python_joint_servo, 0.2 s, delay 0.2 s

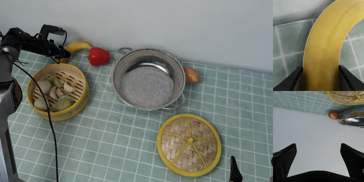R joints 4 18 -14 3 20 -10, 204 -278 215, 93 10 -36, -15 98 -11, 91. L joints 21 149 -128 -41 62 51, 573 397 32, 45 -40 -80, -31 -91 28, 34. Camera 23 -18 793, 49 9 -87, 19 -98 0
right.servo_j([0.069, 0.319, -0.246, 0.052, 0.357, -0.175])
right.gripper.move(0.091)
left.servo_j([0.359, 2.593, -2.234, -0.707, 1.084, 0.886])
left.gripper.move(0.034)

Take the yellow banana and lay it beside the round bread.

right.servo_j([0.110, 0.907, -0.741, 0.348, 0.558, -0.754])
right.gripper.move(0.081)
left.servo_j([0.365, 2.274, -2.019, -0.781, 1.114, 1.129])
left.gripper.move(0.020)
